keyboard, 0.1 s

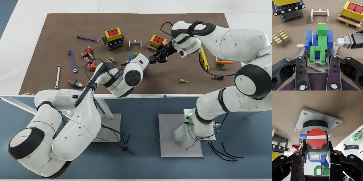R 107 854 632, -70 72 -4, 6 -1 -100, 39. L -30 801 559, -1 70 71, 100 -1 2, 40. Camera 982, -2 91 42, 100 2 0

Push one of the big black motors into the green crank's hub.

R> d1 x39 L> d1 w1 x40
